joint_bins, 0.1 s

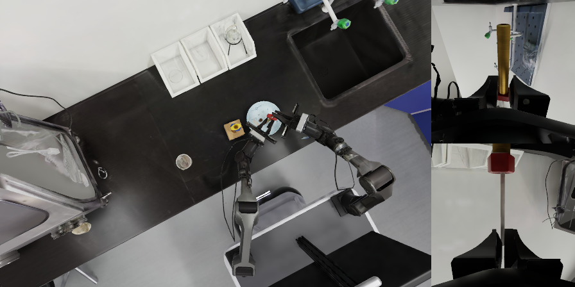R joints 6 117 -71 -44 -48 34, 542 -125 231, 79 61 -1, -61 79 1, 2. L joints -29 155 -113 41 -55 -33, 536 -120 129, 46 -87 14, 88 47 0, 14. Camera 461 208 1237, 8 -4 -100, -45 -89 0

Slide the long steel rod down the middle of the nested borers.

128 124 124 122 133 137 0 128 128 128 128 128 128 0
